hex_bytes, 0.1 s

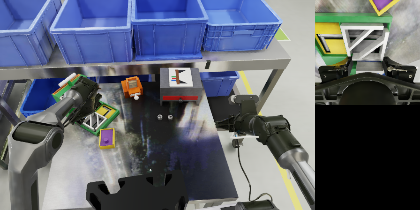R 260 576 424, -4 76 65, -100 0 -5, 20. L -299 698 544, -29 94 18, -52 0 -85, 66. Camera 739, 0 76 66, 100 0 0

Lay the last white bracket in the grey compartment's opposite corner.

800800800800800800C377FF8057FC800800800B33
